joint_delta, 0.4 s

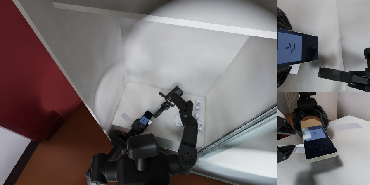R joints -82 -27 106 -43 -68 62 84, 441 -158 71, -41 71 -58, 29 -50 -82, 23. L joints 2 23 -39 -118 14 34 4, 417 -51 29, 70 -58 -43, -64 -77 0, 78. Camera -87 10 1345, 53 -3 -85, -8 -100 -2

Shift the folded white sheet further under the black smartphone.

R478476499462494520494501 L507495489512491484505459
